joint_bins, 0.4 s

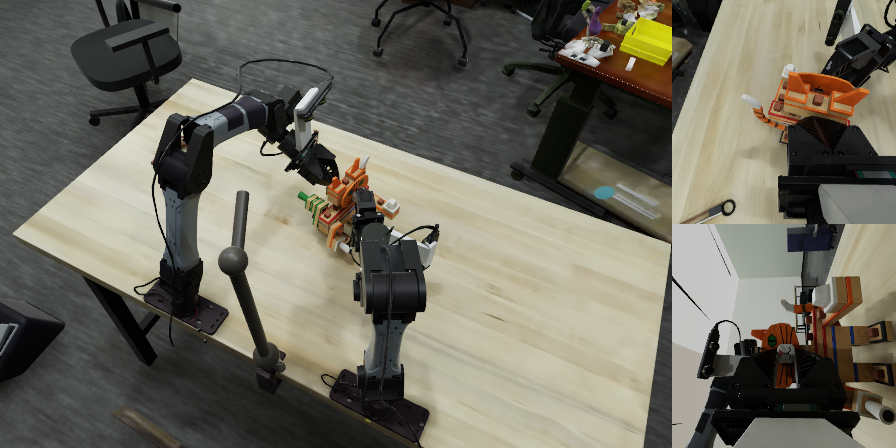R joints 30 94 22 72 -4 91, 369 -18 161, 83 56 0, -1 2 -100, 25. L joints -5 108 91 -60 57 76, 379 56 172, 4 -84 -54, -100 -5 0, 0. Camera -382 -345 1064, 56 29 -78, 47 -88 0

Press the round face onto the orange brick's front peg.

128 128 128 128 128 128 0 128 128 128 128 128 128 0
